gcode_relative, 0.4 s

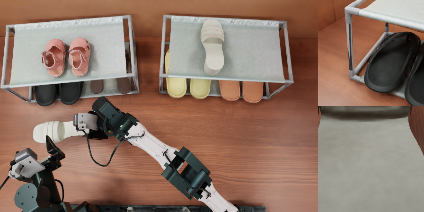R 315 287 92, -5 82 -58, 100 6 1, 56. L 225 391 254, 85 49 -21, 50 -86 1, 93. Camera 152 6 969, 28 0 -96, 1 -100 0

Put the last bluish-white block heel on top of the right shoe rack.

T1 G91 G1 X-6.6 Y-48.2 Z29.5 A1.6 B-0.1 C-4.3 S39.6
T2 G91 G1 X0.0 Y0.0 Z0.0 A0.0 B0.0 C0.0 S93.2
